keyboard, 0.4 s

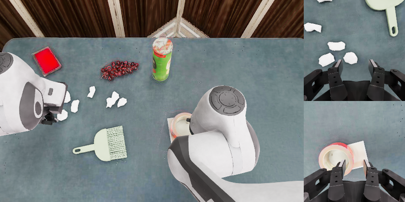R 142 729 159, -1 100 0, -14 0 -99, 36. L -336 745 252, -1 100 1, -9 1 -100, 51. Camera 859, 0 93 36, 100 0 0

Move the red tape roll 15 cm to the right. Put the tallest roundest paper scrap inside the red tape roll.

R> a21 f28 w11 x1 L> a20 f34 w17 k1
